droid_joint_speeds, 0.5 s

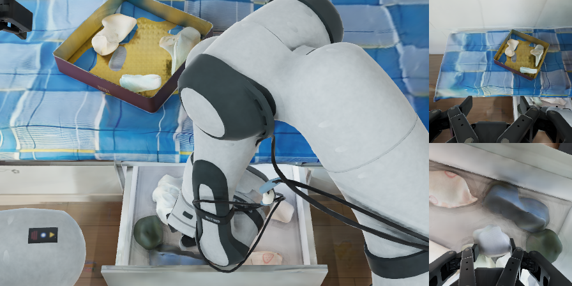R joints 50 52 -4 -138 -14 198 -135, 288 49 -213, 7 11 -99, -27 96 9, 57. L joints 9 -64 4 -163 -3 127 12, 347 338 344, 48 0 -88, 0 -100 0, 89. Camera -199 -3 851, 57 1 -82, 2 -100 0

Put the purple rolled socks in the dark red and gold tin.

[0.05, -0.65, 0.04, -0.20, 0.03, -0.59, 0.02, 0.81, 0.00, 0.00, 0.00, 0.00, 0.00, 0.00, 0.00, 0.01]
